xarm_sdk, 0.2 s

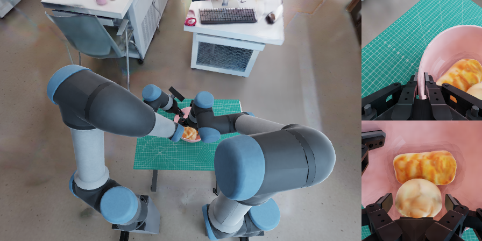R 388 -1 84, 3 13 -99, -24 -96 -14, 85. L 497 49 78, 21 -47 -86, -77 -62 15, 8. Camera -94 49 1002, 51 0 -86, 4 -100 2
right.set_servo_cartesian([388.3, -0.8, 83.9, -172.1, 0.2, -14.2])
right.set_gripper_position(846)
left.set_servo_cartesian([497.2, 49.0, 78.2, 169.8, -29.5, -45.9])
left.set_gripper_position(82)

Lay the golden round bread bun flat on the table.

right.set_servo_cartesian([388.2, 2.0, 67.9, -172.0, 0.3, -14.3])
right.set_gripper_position(810)
left.set_servo_cartesian([496.9, 49.8, 75.2, 169.7, -29.2, -45.9])
left.set_gripper_position(0)
